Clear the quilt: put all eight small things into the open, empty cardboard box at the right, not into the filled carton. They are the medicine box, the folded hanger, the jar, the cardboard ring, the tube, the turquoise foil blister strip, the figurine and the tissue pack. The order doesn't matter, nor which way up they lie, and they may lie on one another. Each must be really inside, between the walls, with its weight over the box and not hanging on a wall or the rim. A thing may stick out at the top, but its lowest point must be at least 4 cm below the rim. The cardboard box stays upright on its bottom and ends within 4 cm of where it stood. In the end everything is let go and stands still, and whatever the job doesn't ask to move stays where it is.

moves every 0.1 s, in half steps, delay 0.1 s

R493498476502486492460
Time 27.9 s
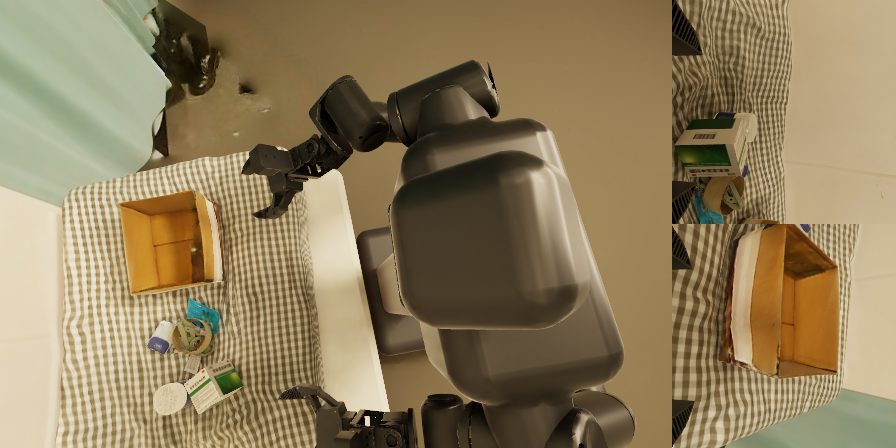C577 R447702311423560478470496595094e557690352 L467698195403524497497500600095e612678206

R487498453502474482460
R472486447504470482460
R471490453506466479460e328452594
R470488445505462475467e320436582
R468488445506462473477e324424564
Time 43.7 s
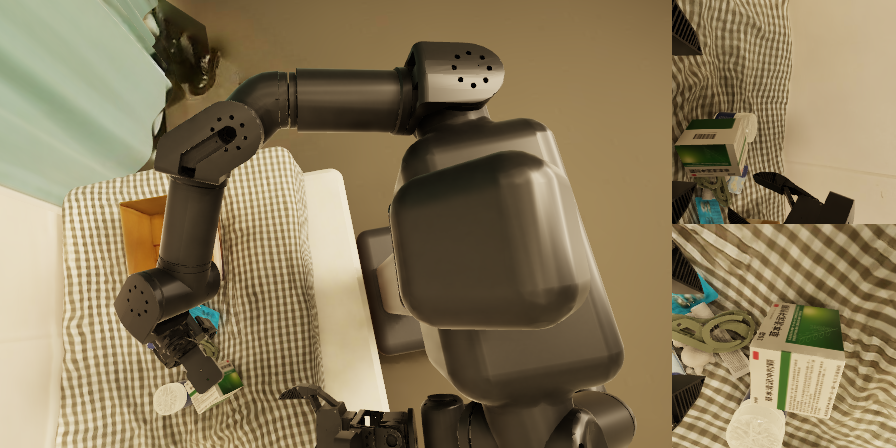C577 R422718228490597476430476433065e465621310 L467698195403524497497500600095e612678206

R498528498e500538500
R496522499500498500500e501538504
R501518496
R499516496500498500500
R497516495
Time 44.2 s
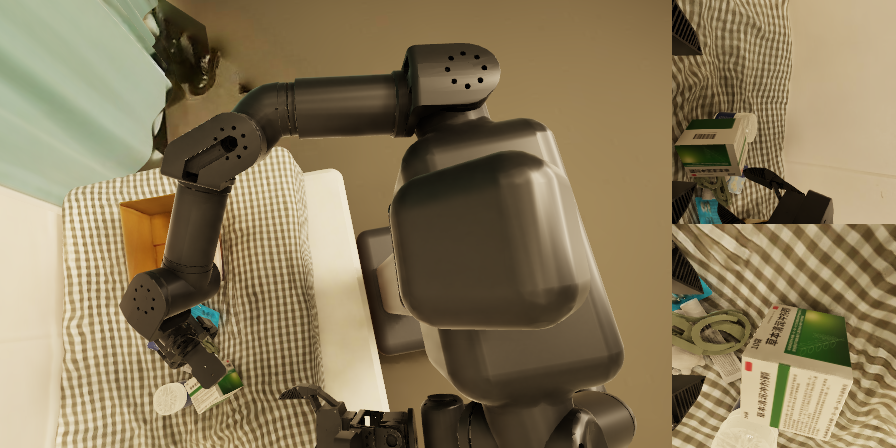C577 R421723227491597475433476430065e465627310 L467698195403524497497500600095e612678206

R498516498
R498516500500498500500e501528504
R500510500e501524506
R504506499
hold
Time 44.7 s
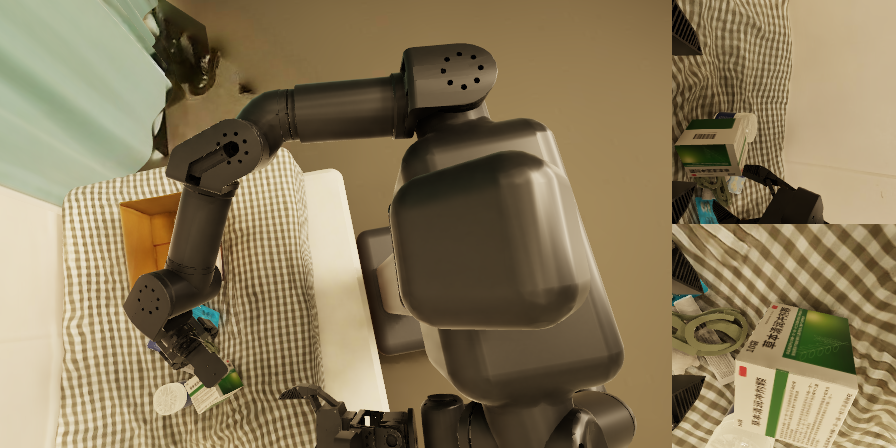C577 R421726226491596475435476428065e466632309 L467698195403524497497500600095e612678206

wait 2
R502522498504500503500
R505538495505502505500
R507532495
R501526496
R495526497e509536494
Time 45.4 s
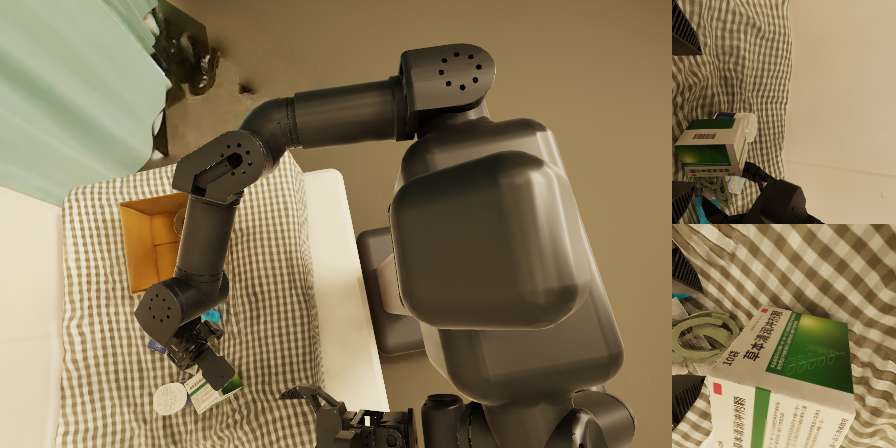C577 R421732225489597477434476429065e467635307 L467698195403524497497500600095e612678206

R499530496e509540494
R501524494
R499512496
R501510496
R499512496
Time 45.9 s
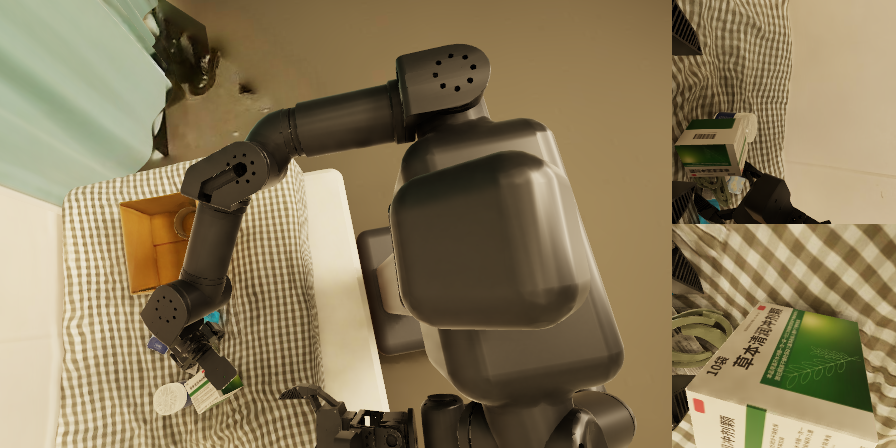C577 R421737225489597478434476429065e468641305 L467698195403524497497500600095e612678206

R499514496e509524496
R496514497e509526496
R501514496
R498508498
R500504498
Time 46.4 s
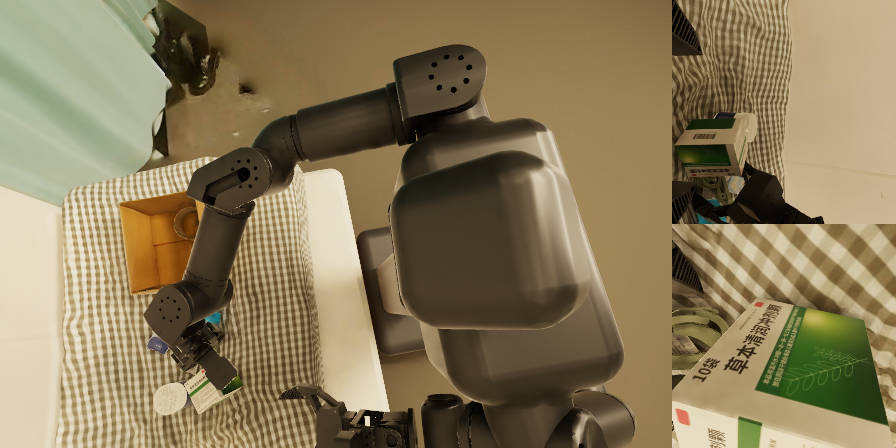C577 R421739224489597477434476428065e470644304 L467698195403524497497500600095e612678206

hold
hold
hold
R500502498502500500471
R500502498502500500471
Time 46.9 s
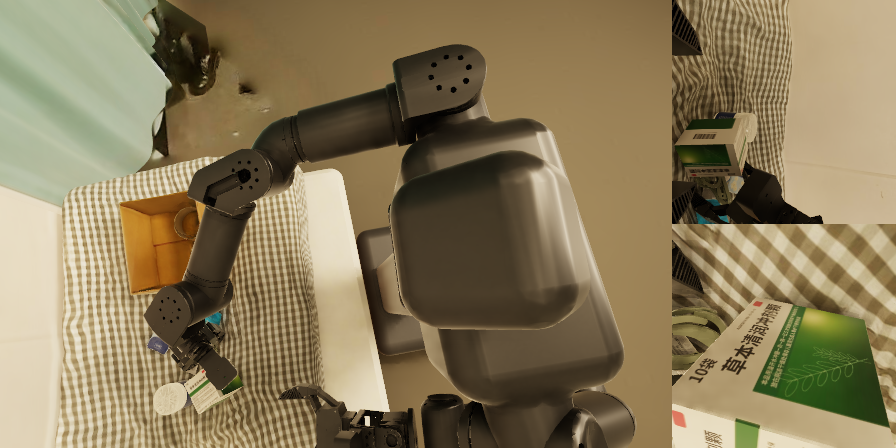C577 R420740224489597478434476428059e470644304 L467698195403524497497500600095e612678206

R502500500500500500477
R499500504500500500485
R500500502500500500485
R500500502500500500485
hold
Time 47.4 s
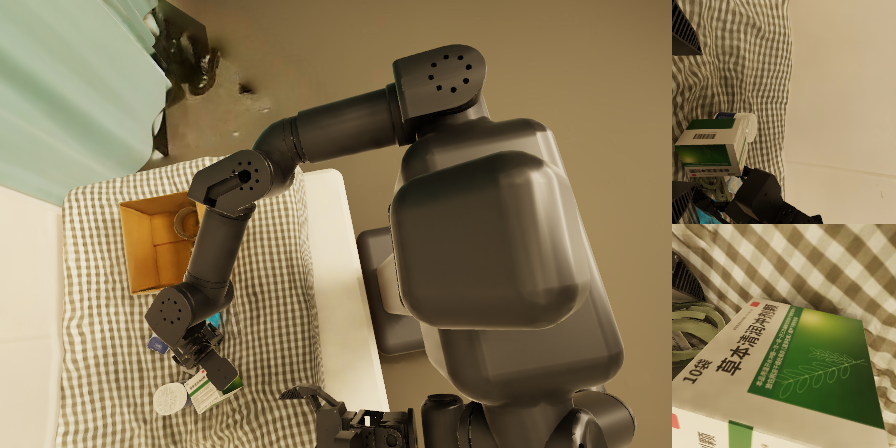C577 R421740224489597478435476428052e469643306 L467698195403524497497500600095e612678206

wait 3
R494472509
R488446518
R481414523497508504490
R483398525495514503490
R482392527493516503490e483458566
R480392529493516505490e489466563
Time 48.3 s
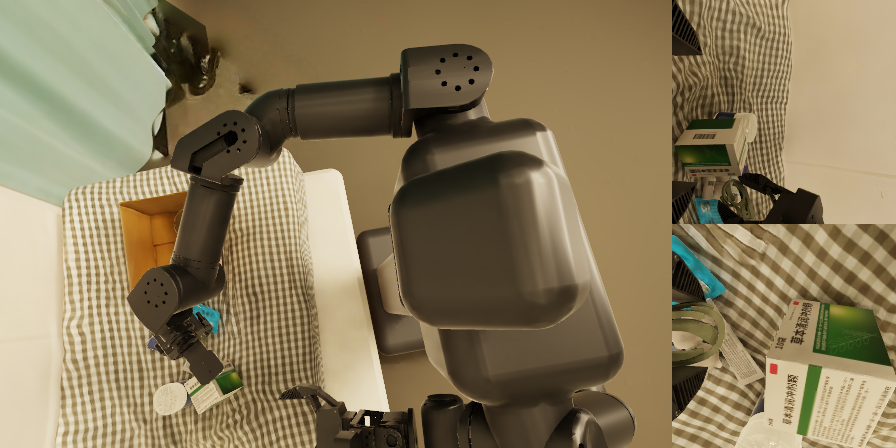C577 R417723231486597478429475434052e466635315 L467698195403524497497500600095e612678206

R480400539491516504490
R474404548493516505490
R473428554495514503490
R478448551495512503490
R479460553495512503490
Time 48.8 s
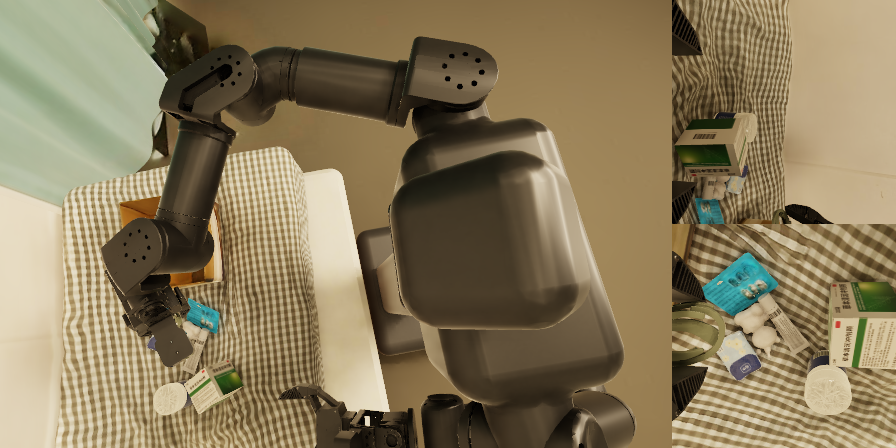C577 R410701246479595476421470447052e464626332 L467698195403524497497500600095e612678206

R476472556495512503490
R474484558495512503490
R475494562495512503490
R476512556495512503490
R477530553495512503490
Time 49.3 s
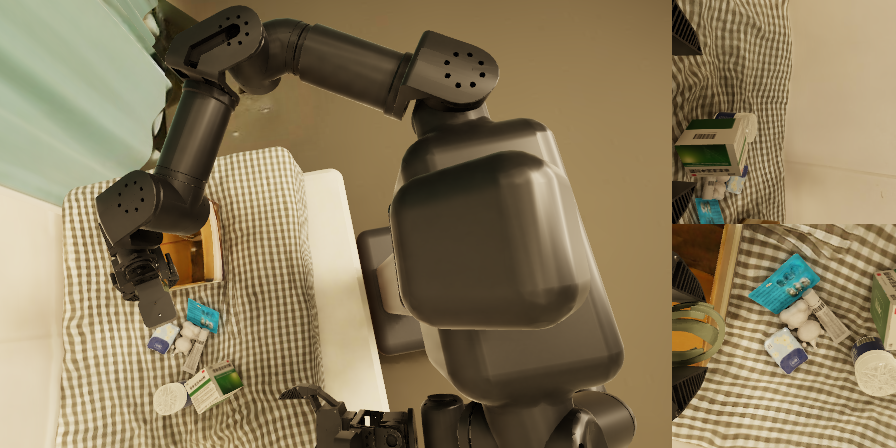C577 R403699262474593476416465458052e467626344 L467698195403524497497500600095e612678206

R480540549496512501490
R485552536496512501490
R486564520496512501490
R491572514498512502490
R493568507498510502490e506550491
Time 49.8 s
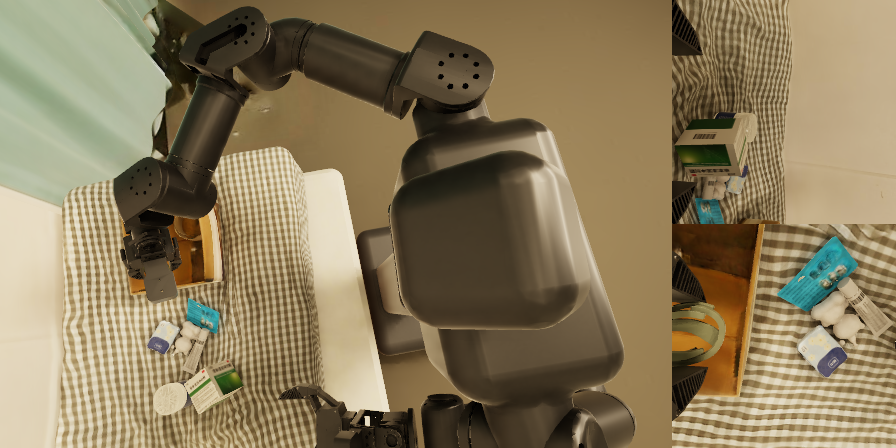C577 R398713271469592476413462468052e469633348 L467698195403524497497500600095e612678206

R496558497498508502490e504548489
R497548493496508501490
R497538493498506500490
R497526495
R497520493
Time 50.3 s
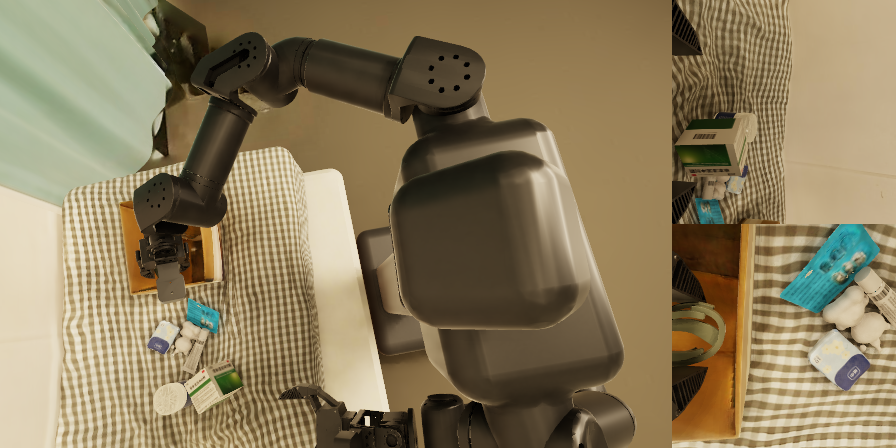C577 R398724270467592477412462473052e469641346 L467698195403524497497500600095e612678206

R497518493
R499518494
R499514496
R499514496
R499514496
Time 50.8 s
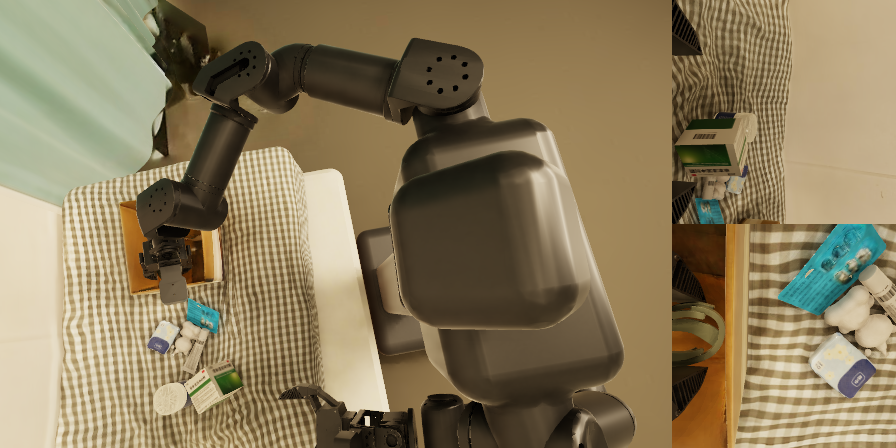C577 R397728270468592477411462474052e469643344 L467698195403524497497500600095e612678206

R499514494
R499510496
R501504496
hold
R499500496
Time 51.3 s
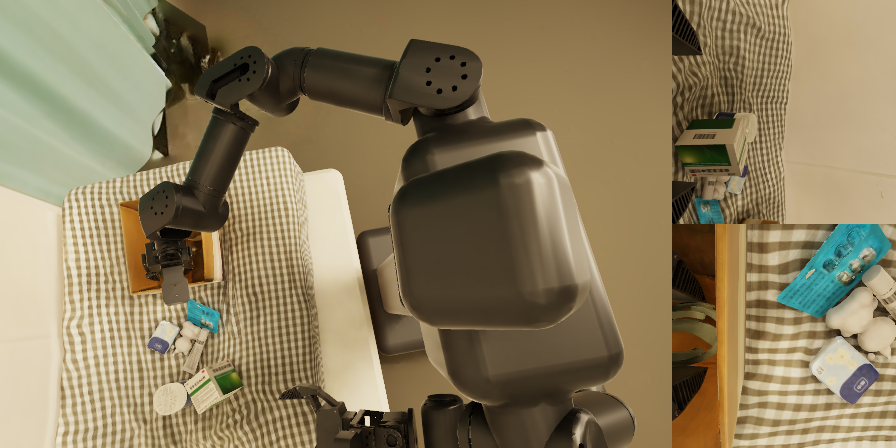C577 R397730270468592477411462474052e470644343 L467698195403524497497500600095e612678206

R499500496
R499500496
hold
hold
R500498498498500502514
R500498498498500502511
R502500500500500500509
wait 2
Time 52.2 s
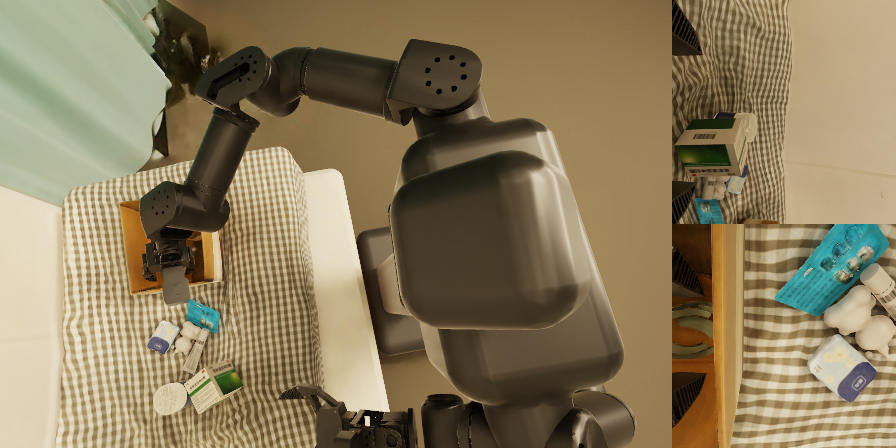C577 R397730269467591476412461474061e470644344 L467698195403524497497500600095e612678206

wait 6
R492472498498502500500
R486446497496504497500
R480416490489516496500
R480406486483524493500
R486402469482526490500
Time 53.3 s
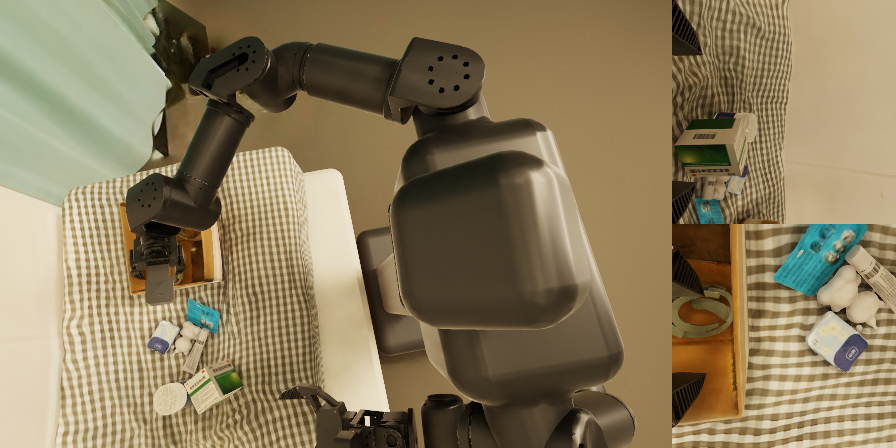C577 R394717268468591474408464486061e468640343 L467698195403524497497500600095e612678206

R488404457480528490500
R503430437481522492500
R509454435483520493500
R516472440487516491500
R516490440487518493500
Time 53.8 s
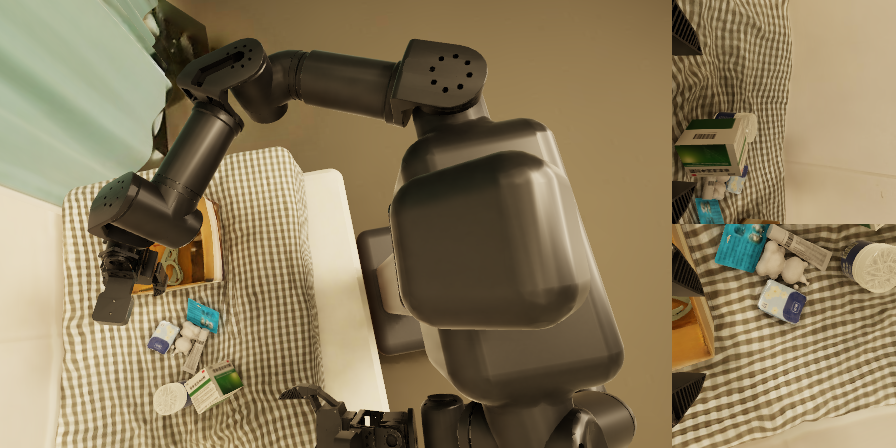C577 R395701255469589467405470510061e467638336 L467698195403524497497500600095e612678206

R520506433485520493500
R525514438487518491500
R515528446487518491500
R509544447486520489500
R511550455486518489500
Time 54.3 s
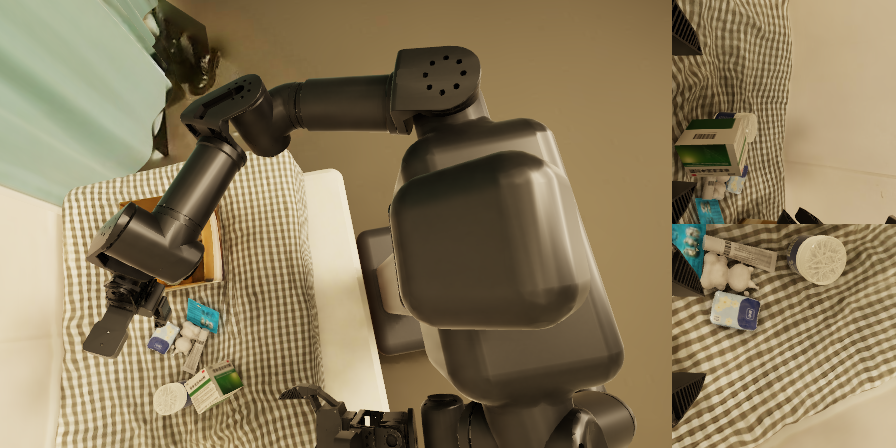C577 R398704242467587463407476527061e467644325 L467698195403524497497500600095e612678206

R504552468487516491500
R498554479489516492500
R499552484489514492500
R499540485491512492500
R500524492495508495500
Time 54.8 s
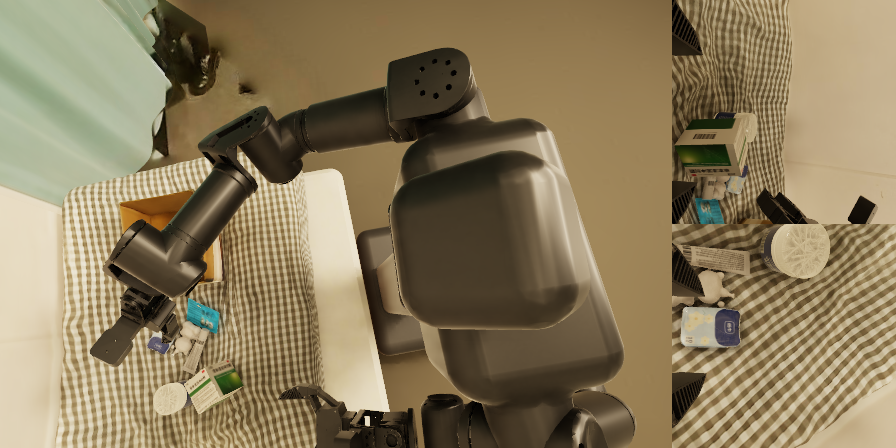C577 R397716235467585460410485541061e471653317 L467698195403524497497500600095e612678206

R500520492
R499522494
R499524496
R498518498e498494500
R500516498498502498500e496494499
